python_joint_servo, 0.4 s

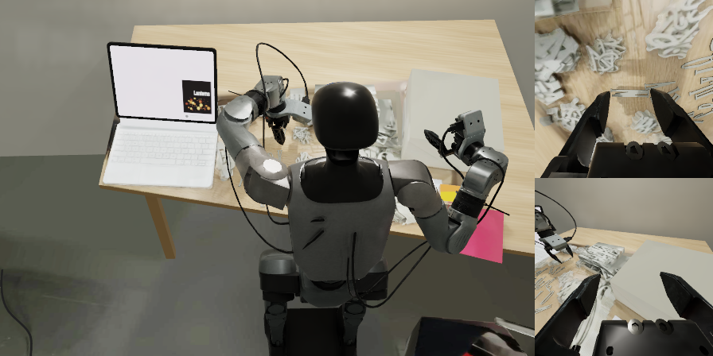R joints 7 -25 -57 -33 20 52 68, 231 -283 182, 88 37 -28, 37 -93 -5, 82. L joints -84 39 -90 31 -20 18 -67, 334 89 39, -6 -17 -98, -97 23 2, 51. Camera -601 159 1236, 55 -2 -83, -3 -100 0
right.servo_j([0.126, -0.440, -0.986, -0.583, 0.348, 0.900, 1.183])
right.gripper.move(0.082)
left.servo_j([-1.469, 0.682, -1.563, 0.537, -0.357, 0.315, -1.174])
left.gripper.move(0.051)

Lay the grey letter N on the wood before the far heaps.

left.servo_j([-1.455, 0.535, -1.533, 0.843, -0.389, 0.374, -1.170])
left.gripper.move(0.047)
